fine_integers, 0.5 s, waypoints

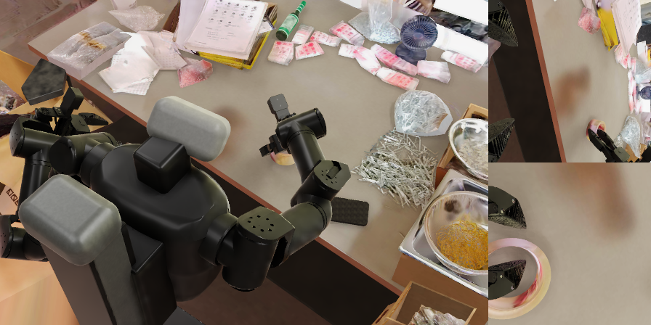R 584 85 30, 26 46 -85, 87 -50 0, 44. L 272 440 162, 75 -33 -58, -39 -92 1, 92. Camera -513 -576 1517, 52 37 -77, 58 -82 0
58438,8518,2952,-24073,-13925,-6880,4369,27211,43991,16219,25799,-5231,13310,9240

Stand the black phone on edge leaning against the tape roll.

57693,7463,5086,-24082,-13962,-6819,4492,27211,43991,16219,25799,-5231,13310,9240
